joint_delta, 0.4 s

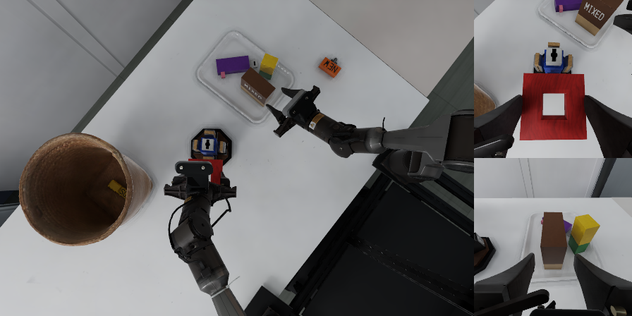R joints 32 99 -31 43 -39 -19, 388 -201 100, 86 -4 -50, -4 -100 0, 58. L joints -21 104 -82 -23 47 42, 406 87 167, 30 -40 -87, -80 -61 0, 87. Camera 335 44 938, 5 -6 -100, -77 -64 0

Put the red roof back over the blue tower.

R500500500500500500499 L467572390528526447459
